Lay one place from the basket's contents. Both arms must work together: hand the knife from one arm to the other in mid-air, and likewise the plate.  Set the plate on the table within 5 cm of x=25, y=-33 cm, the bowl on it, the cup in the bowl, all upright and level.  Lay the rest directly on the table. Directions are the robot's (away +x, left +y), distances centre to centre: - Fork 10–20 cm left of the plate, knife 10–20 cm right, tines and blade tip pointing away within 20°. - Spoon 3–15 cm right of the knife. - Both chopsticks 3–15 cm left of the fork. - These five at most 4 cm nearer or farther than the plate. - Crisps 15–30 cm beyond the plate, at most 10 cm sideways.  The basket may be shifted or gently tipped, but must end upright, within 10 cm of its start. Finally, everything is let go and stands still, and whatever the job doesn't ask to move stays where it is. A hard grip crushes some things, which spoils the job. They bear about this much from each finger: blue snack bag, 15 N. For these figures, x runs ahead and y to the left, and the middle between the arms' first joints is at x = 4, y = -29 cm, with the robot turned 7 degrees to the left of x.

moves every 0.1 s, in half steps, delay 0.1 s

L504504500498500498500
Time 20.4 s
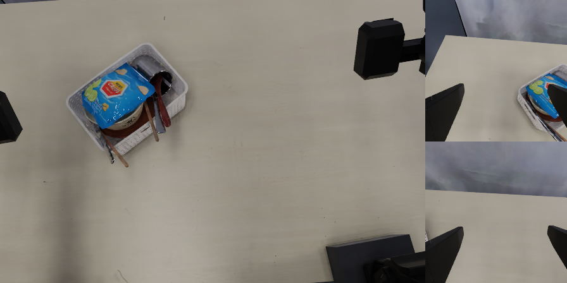C575 R560608321487565575599500517086 L412618296487566574598500518086

L514514501495498488500
L526526502492496477500
L540536501487492467500
L550546498479490458500
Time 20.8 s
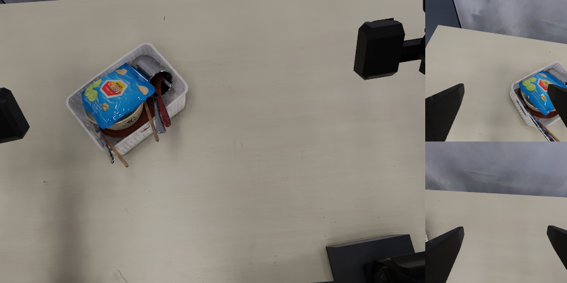C575 R560608321487565575599500517086 L418624296496573569596484522086

L559552495474486452500
L567554489470482447500
L570556483464478449500
L570552478460476451500
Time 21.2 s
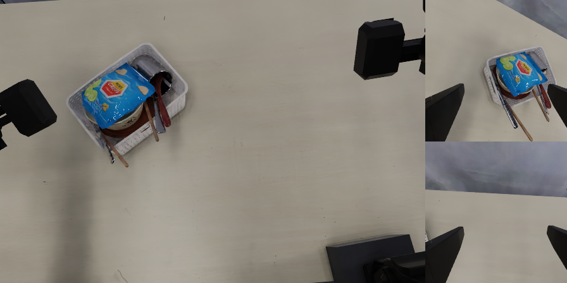C575 R560608321487565575599500517086 L430633294513583554584462538086

L568548473457474454500
L565542471457472458500
L559538469457472464500
L551530470460474471500
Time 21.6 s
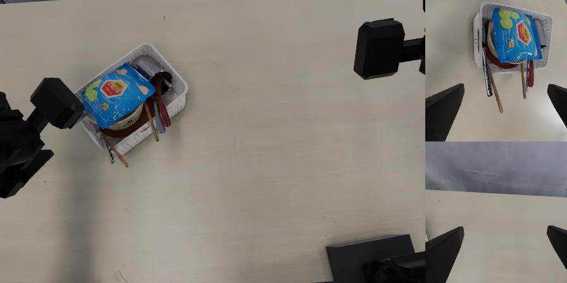C575 R560608321487565575599500517086 L443643288530590532562456565086

L542522475466478477500
L531514482473484484500
L517508489485490491500
L506502494494496496500
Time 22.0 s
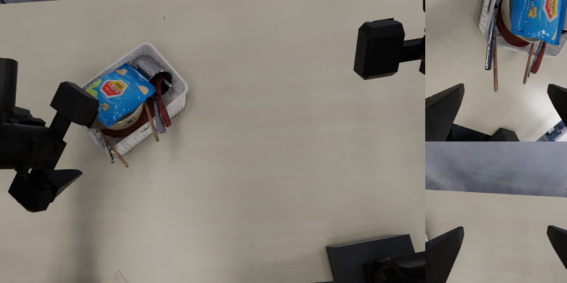C575 R560608321487565575599500517086 L450646284538591519548463580086

hold
hold
hold
hold
L506510500500500500460
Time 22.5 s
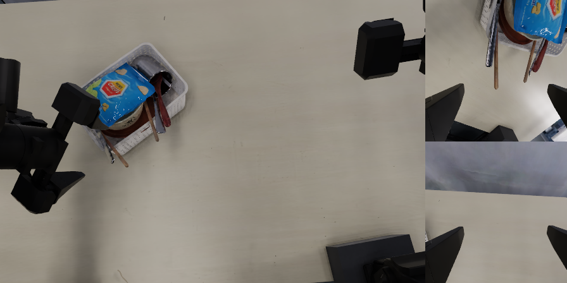C575 R560608321487565575599500517086 L450646284539590519547463580079

L512520497500500500460
L516526495500500500460
L514526497500500502469
L514526497500500502491
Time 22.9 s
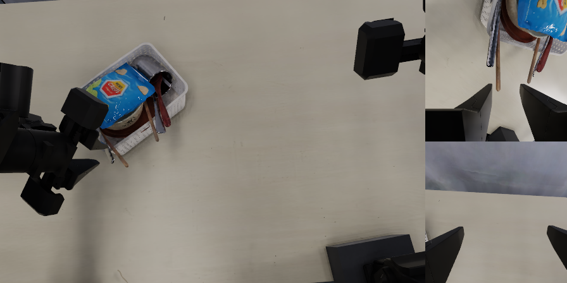C575 R560608321487565575599500517086 L453650283539590518548463580023

L512520497
L512522497
L514522497
L514526497
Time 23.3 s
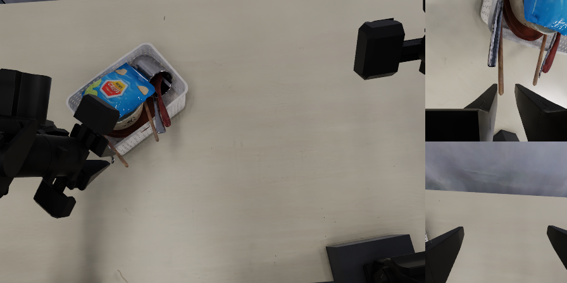C575 R560608321487565575599500517086 L456656282538591518548464580018

L514526497
L514526497
L510516499
L508516503
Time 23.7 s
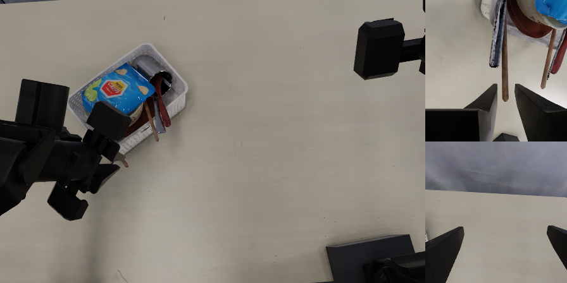C575 R560608321487565575599500517086 L458659282538591519548463580018

L510522503
L512528505
L506516502
L500506500
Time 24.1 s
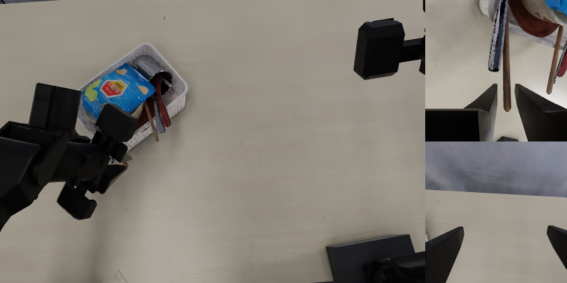C575 R560608321487565575599500517086 L460663283538591519548463580018

L498500500500500500482
L498500502500500500482
L500500500500500500494
L500498502502500500495
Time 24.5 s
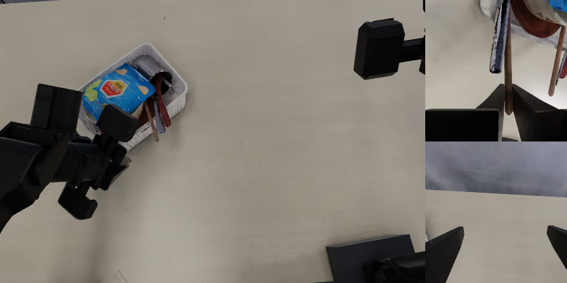C575 R560608321487565575599500517086 L460663283538591518548464580005

L500502500500500500495
L500500500500500500495
L513484483
L529468468
L542452451
L549442444
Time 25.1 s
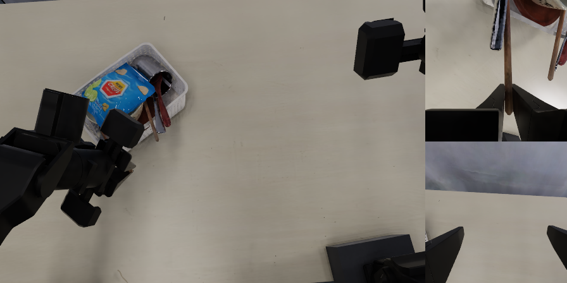C575 R560608321487565575599500517086 L465658277538591519548463580005

L551436438
L551436436
L549424444
L542412449
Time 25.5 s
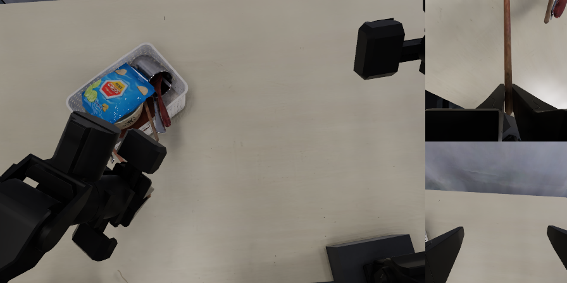C575 R560608321487565575599500517086 L475645265538591518548464580005

L529412438
L520418425
L515424413
L511428409
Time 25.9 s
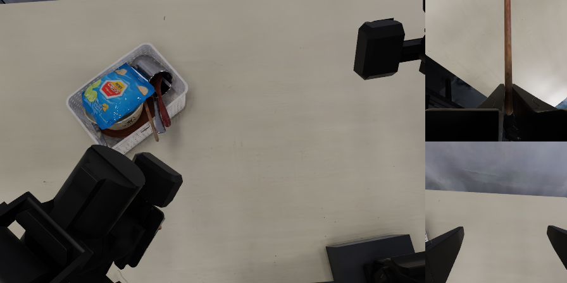C575 R560608321487565575599500517086 L481627250538591519549463579005

L509438416
L508446428500500502496
L505470462
L501490488
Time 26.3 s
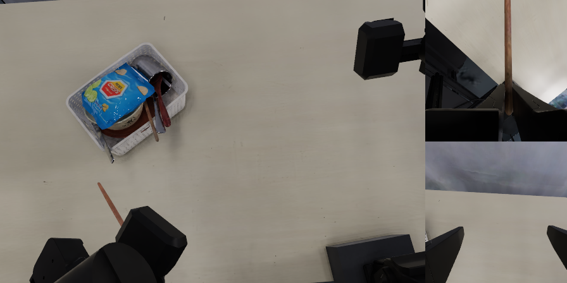C575 R560608321487565575599500517086 L482617236537591519548464580005

hold
hold
hold
L502506502502502500496
L504518504506506504496
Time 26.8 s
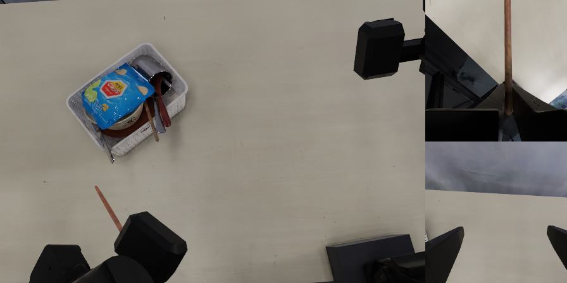C575 R560608321487565575599500517086 L482618237537591519550464579005

L507538511507512511496
L509558515511518515496
L507578519515522519496
L505592518516526523495
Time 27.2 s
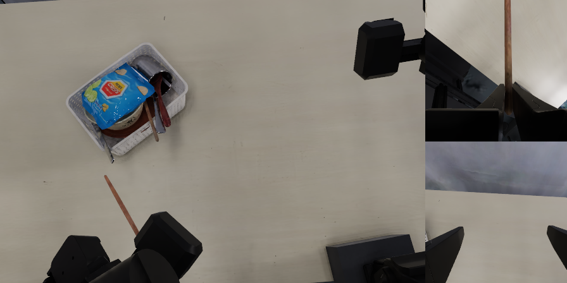C575 R560608321487565575599500517086 L484631240529593522563464569005

L499602516518530526496
L491614511518536528496
L481620509518536530496
L472622504518538531496
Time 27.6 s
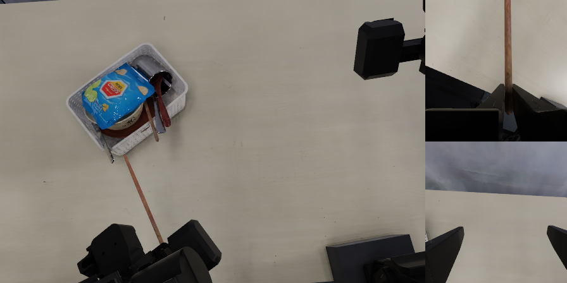C575 R560608321487565575599500517086 L481654242517595528584472546005

L462620499516538531496
L454614496514536531496
L448602494514534531496
L446592492512532527495
